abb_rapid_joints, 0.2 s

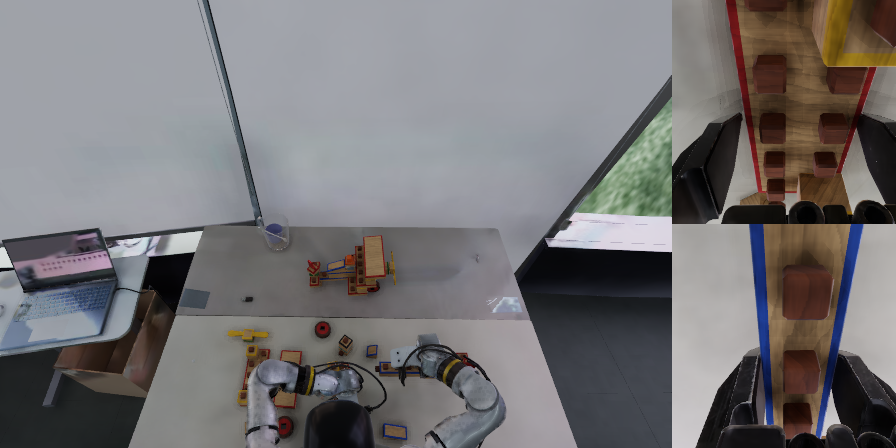R joints -103 -79 114 -13 27 34 58, 259 -245 76, 1 -14 -99, 100 -5 1, 31. L joints -87 24 -94 -12 16 18 -72, 221 -16 22, 14 2 -99, -18 98 -1, 63. Camera -67 -1 1086, 65 -1 -76, -3 -100 -2
T_ROB_R: MoveAbsJ [-103.1,-79.2,113.7,-13.0,27.2,33.8,57.5], vmax, fine, tool0;
T_ROB_R: g_MoveTo 31.2;
T_ROB_L: MoveAbsJ [-86.8,23.8,-93.8,-11.9,15.8,17.8,-72.2], vmax, fine, tool0;
T_ROB_L: g_MoveTo 63.2;

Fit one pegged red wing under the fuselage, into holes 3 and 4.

T_ROB_R: g_MoveTo 0.0;
T_ROB_L: MoveAbsJ [-86.8,23.8,-93.8,-12.0,15.9,17.8,-72.2], vmax, fine, tool0;
T_ROB_L: g_MoveTo 28.0;
